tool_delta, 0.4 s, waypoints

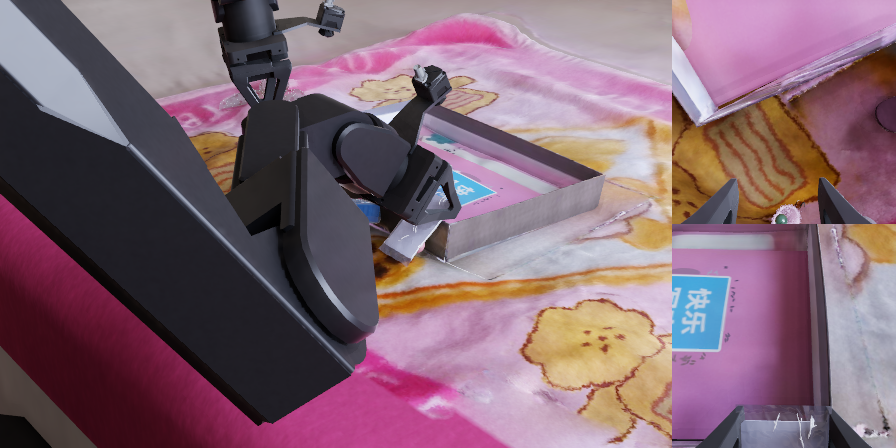R 102 429 907, 63 62 47, 60 0 -80, 41. L -80 391 1071, 15 99 3, 21 0 -98, 42. Camera 491, 0 45 89, 100 0 0

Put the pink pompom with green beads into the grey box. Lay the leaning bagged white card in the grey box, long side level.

R569484496505492502494 L440502494496501520510
